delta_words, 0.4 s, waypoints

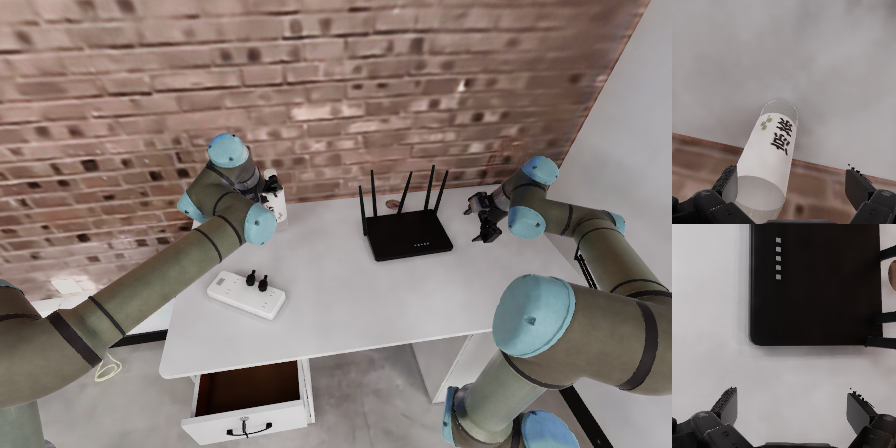R 428 735 767, -20 92 34, -15 -37 92, 88. L -227 630 781, 1 85 53, -95 17 -26, 88. Camera 817, 0 69 73, 100 0 0

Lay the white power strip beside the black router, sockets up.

R right 0 tipaway 0 close 1 L left 45 down 80 near 108 tipnear 23 ccw 23 tipright 16 close 1
